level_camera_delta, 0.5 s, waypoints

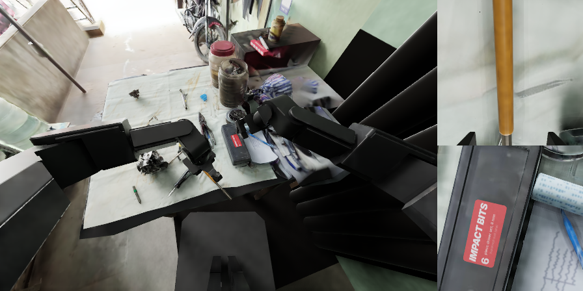R 115 438 326, -25 93 28, 87 8 49, 99. L -71 524 200, -1 100 1, -74 0 -68, 40. Base. Camera 577, -1 87 50, 100 1 0

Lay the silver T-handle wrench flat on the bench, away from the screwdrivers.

R500500500 L505537499500499499499
